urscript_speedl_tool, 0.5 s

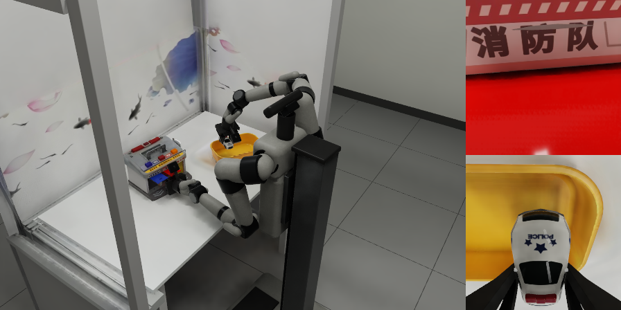R -33 1148 1804, -9 98 19, -90 0 -44, 40. L -300 1231 1604, -62 23 75, 77 0 64, 0. Base. Camera 1264, 0 56 83, 100 0 0

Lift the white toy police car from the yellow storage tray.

speedl(in_tool([0.000, 0.000, 0.000, 0.00, 0.00, 0.00]), a=5) # right
rq_move(179) # right
speedl(in_tool([0.011, -0.003, -0.014, -0.06, 0.03, 0.03]), a=5) # left
rq_move(255) # left
set_base([0.000, 0.000, 0.000])
